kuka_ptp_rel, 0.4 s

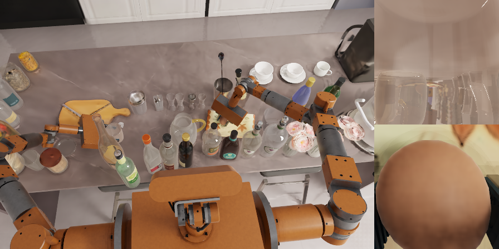R joints -21 73 4 -56 75 68 81, 585 -219 36, 10 11 -99, -66 -74 -15, 43. L joints 6 50 57 -63 -23 -53 135, 554 322 45, 13 -80 -58, 99 16 0, 68. Camera -100 28 1202, 50 -5 -86, -9 -100 0

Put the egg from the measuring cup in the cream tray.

R: PTP_REL {A1 0.06, A2 0.43, A3 0.02, A4 0.90, A5 0.43, A6 0.36, A7 -0.53}
R: GRIP(58.4)
L: PTP_REL {A1 -0.12, A2 0.36, A3 0.28, A4 0.55, A5 -0.09, A6 -0.53, A7 -0.70}
L: GRIP(88.0)
